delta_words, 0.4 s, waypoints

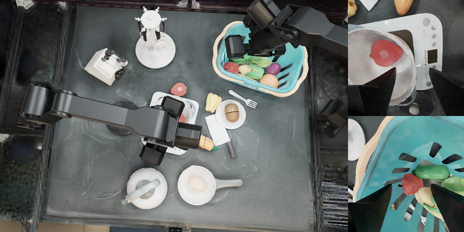R 205 800 363, -35 93 12, 93 32 20, 59. L -30 827 129, 6 99 14, -38 16 -91, 49. Camera 908, 0 98 21, 100 0 0

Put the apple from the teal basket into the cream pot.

R right 0 tipaway 0 close 1 L left 1 up 28 near 1 tipaway 0 close 1
